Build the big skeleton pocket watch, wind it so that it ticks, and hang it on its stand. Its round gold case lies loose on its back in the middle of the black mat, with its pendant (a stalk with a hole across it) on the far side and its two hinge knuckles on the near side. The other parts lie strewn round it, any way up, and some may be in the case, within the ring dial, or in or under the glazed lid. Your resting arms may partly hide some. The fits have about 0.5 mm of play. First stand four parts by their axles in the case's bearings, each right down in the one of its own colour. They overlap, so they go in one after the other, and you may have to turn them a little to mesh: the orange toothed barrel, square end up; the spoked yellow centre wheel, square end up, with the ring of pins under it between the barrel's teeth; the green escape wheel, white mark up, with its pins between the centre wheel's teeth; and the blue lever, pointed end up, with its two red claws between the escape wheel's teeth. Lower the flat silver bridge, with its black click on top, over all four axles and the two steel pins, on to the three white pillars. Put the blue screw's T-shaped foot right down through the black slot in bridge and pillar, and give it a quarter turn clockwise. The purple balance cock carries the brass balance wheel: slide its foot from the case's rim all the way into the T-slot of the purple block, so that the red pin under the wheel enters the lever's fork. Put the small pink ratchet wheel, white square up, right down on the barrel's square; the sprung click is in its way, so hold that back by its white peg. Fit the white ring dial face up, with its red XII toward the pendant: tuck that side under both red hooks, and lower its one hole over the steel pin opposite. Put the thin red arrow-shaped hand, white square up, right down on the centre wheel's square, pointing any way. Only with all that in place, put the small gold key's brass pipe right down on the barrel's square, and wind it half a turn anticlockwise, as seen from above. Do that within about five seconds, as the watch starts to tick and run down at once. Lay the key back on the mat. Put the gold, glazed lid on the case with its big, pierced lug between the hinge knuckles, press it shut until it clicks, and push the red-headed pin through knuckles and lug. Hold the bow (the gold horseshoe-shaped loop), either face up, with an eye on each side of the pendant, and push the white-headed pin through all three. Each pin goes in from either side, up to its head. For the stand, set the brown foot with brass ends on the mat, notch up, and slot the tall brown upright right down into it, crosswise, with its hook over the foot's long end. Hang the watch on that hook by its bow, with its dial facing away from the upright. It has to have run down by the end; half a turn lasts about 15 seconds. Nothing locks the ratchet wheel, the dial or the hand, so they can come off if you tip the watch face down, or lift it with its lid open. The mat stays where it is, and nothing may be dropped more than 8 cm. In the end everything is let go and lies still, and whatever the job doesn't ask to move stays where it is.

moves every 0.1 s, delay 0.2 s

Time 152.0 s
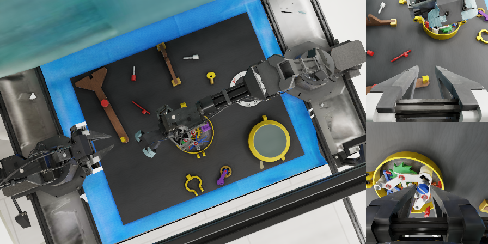C586 R495821267509599495442509581018 L446790257576558530537500407025

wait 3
R500502501
R500503501
R500505501
R501506501500500499490
R503507501
R503506501
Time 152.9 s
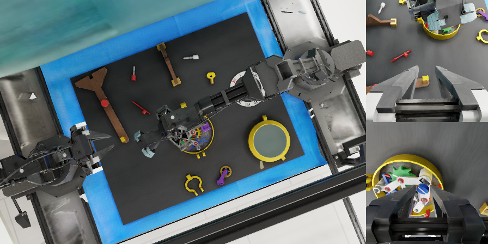C586 R495823267509599494442510581018 L446790257576558530537500407025

R502508501
R502509501
R502510501
R501511500
R501511501
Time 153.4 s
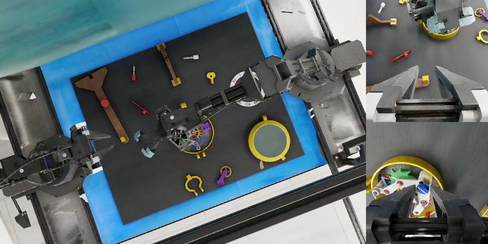C586 R494824266509599494442510581018 L446790257576558530537500407025

R501511501
R501511501
R501511501
R502512501
R501511501
R501511501
R502511501
R501511501
R501511501
R502511501
R502511501
R502511501
R501510500501495499490
R499508499500490500490
R503511501501494498490
R507514503502500497490
R507514503502507497490
R507513503502511497490
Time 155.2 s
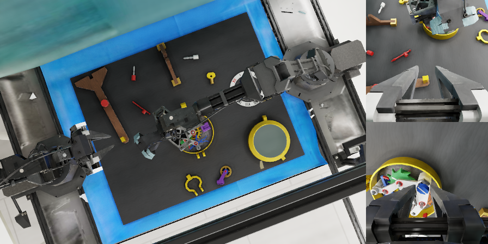C586 R494824266509599494438510578018 L446790257576558530537500407025

R506513504502509497490
R506513503501506497490
R504510502501499498490
R501507501501493500490
R503509501501493499490
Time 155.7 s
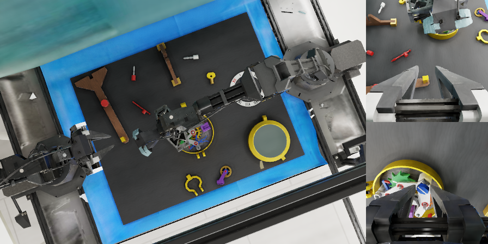C586 R493824266508599493447510584018 L446790257576558530537500407025

R505511502501495498490
R505511502501497498490
R504511502
R504511502
R504511502
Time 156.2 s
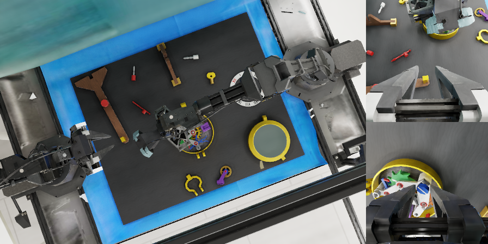C586 R494824266508599493443511581018 L446790257576558530537500407025

R504511502
R504511502
R504511502
R504511502
R504511502
R505511502
R505511502
R504511502
R504511502
R504508502
R503505502501499499490
R502502501501499500490
R502499501
R501496501500499501490
R500493500500499502490
R501494501
R501494500
R501494500
R501495500
R501493500
R501494500
R501494500
R501494499
R501495499
R501497499
hold
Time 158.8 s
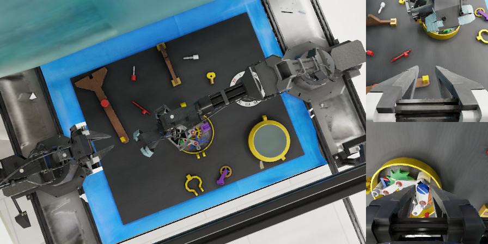C586 R493823267507600493442509581018 L446790257576558530537500407025

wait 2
R499498499499500495490
R497495498498499491490
R497500499497499487490
R499509502498500483490
R500511504498500483490
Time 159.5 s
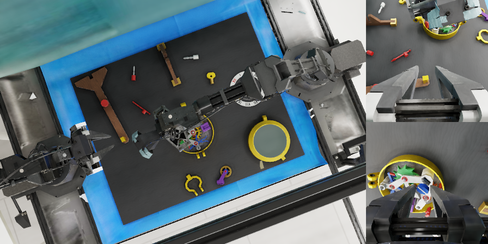C586 R494818265514599491441515579018 L446790257576558530537500407025

R501510504498500483490
R502512503499500488490
R503514503500500492490
R502512502501501496490
R500511502
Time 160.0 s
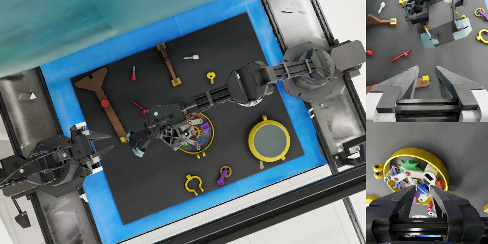C586 R495819266532594490445527579018 L446790257576558530537500407025

R500510502
R500510502
R500511502
R499511502
R500509501
R499504501
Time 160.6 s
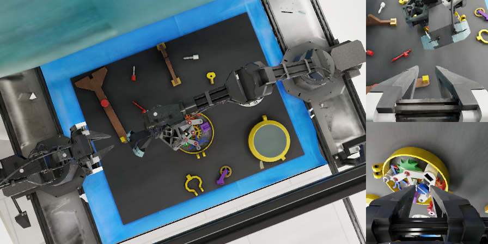C586 R495820266533594490445527579018 L446790257576558530537500407025

R499501501
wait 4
R500502500
R500503500
R501504501500500499490
R501505501
R502507501
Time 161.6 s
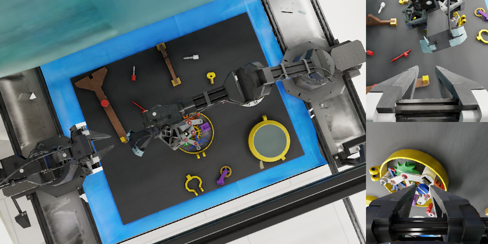C586 R495822266534594490446528579018 L446790257576558530537500407025

R502506501
R502506501
R502508500
R501508500
R500511500
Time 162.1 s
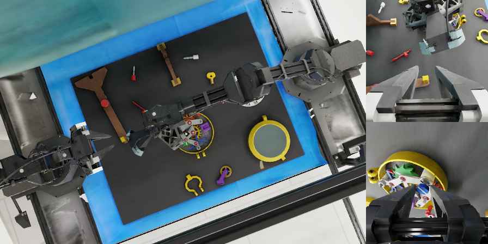C586 R495824266534594490446528580018 L446790257576558530537500407025

R500511500
R500511500
R500510500
R500510500
R501511500
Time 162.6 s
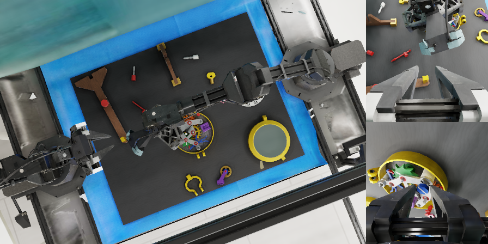C586 R494824266534593490446528579018 L446790257576558530537500407025

R500511500
R500511501
R501511500
R501511500
R501511500
R501511500
R501511500
R501511500
R499509499500495500490
R497506498500490501490
R501510500501494499490
R506514502502500497490
R506514502502506497490
R506513501502510498490
R505513502502509498490
